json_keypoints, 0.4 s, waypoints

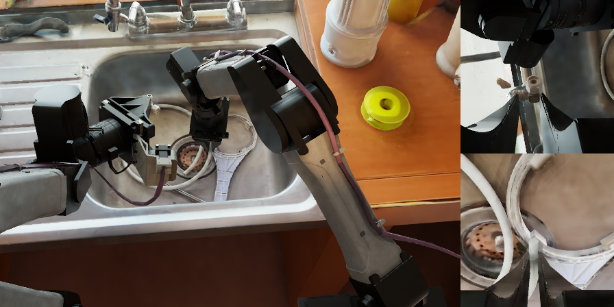R 417 3 -178, 24 -6 -97, -20 -98 1, 7. L 355 107 62, 61 -71 -36, -36 17 -92, 18. Camera -117 4 701, 50 -4 -87, -8 -100 0
{"right": {"points": [388.3, 9.9, -61.3, 419.6, 16.2, -177.7, 414.0, -10.4, -177.5]}, "left": {"points": [281.9, 191.6, 105.8, 347.8, 109.9, 44.7, 361.5, 103.5, 79.9]}}

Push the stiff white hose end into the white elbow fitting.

{"right": {"points": [395.2, 13.0, -32.1, 425.4, 16.0, -148.6, 421.4, -3.6, -148.4]}, "left": {"points": [281.9, 191.7, 105.8, 351.2, 108.6, 53.0, 358.4, 105.3, 71.4]}}
